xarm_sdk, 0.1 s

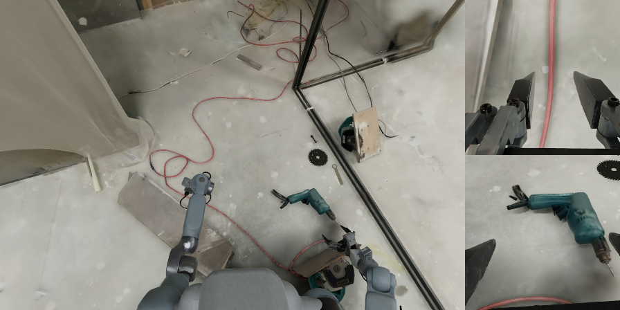R 306 -458 235, 75 30 -59, 38 -92 1, 101. L 529 196 91, 8 15 -98, 93 -38 2, 36. Camera 78 17 1524, 45 -1 -90, -3 -100 0
right.set_servo_cartesian([305.5, -458.4, 234.6, 178.7, -54.0, 23.5])
right.set_gripper_position(850)
left.set_servo_cartesian([528.7, 196.3, 91.2, 178.9, -10.0, 67.9])
left.set_gripper_position(304)

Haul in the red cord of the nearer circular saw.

left.set_servo_cartesian([532.4, 199.1, 73.9, 180.0, -9.9, 67.9])
left.set_gripper_position(285)
